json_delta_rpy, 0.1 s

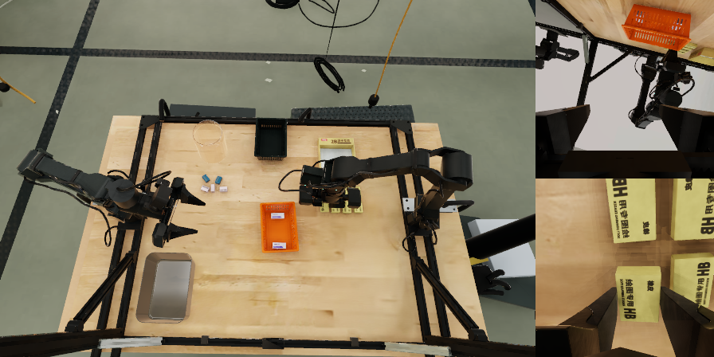R 43 -159 27, -5 3 -100, -4 -100 -3, 27. L -57 211 201, -15 -97 -21, 96 -10 -25, 80. Camera -295 25 1009, 40 0 -92, 2 -100 0

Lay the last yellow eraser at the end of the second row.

{"right": {"position": {"x": -0.4, "y": -0.2, "z": -2.0}, "rotation": {"roll": -0.3, "pitch": 0.0, "yaw": 0.3}, "grip": 0.26}}
